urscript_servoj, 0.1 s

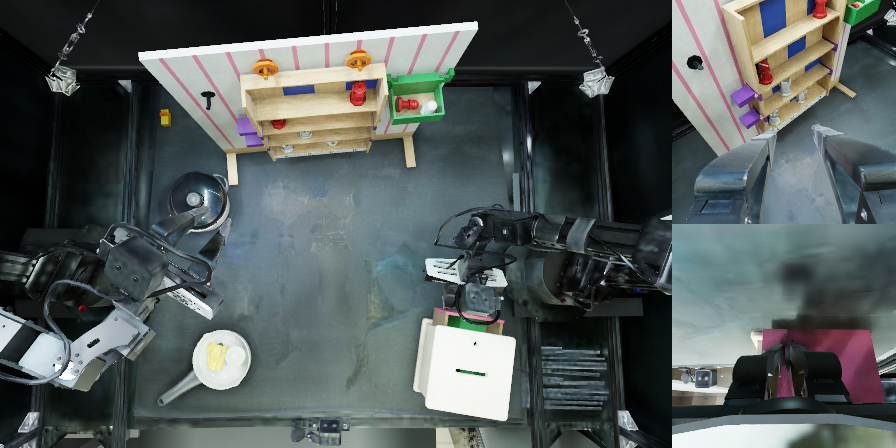R joints -25 2 58 57 62 -148, -64 -243 46, -75 13 -65, -16 -99 -1, 0. L joints -23 -24 26 66 80 -87, 76 151 338, 77 -50 -40, -55 -84 -1, 26. Camera 15 -2 855, 11 -1 -99, 0 -100 1
servoj([-0.4299, 0.0283, 1.0172, 0.9935, 1.0792, -2.5820]) # right
rq_move(255) # right
servoj([-0.4071, -0.4173, 0.4523, 1.1579, 1.4021, -1.5240]) # left
rq_move(143) # left

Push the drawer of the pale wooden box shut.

servoj([-0.3535, 0.0135, 1.0321, 1.0527, 1.0469, -2.5594]) # right
rq_move(147) # left
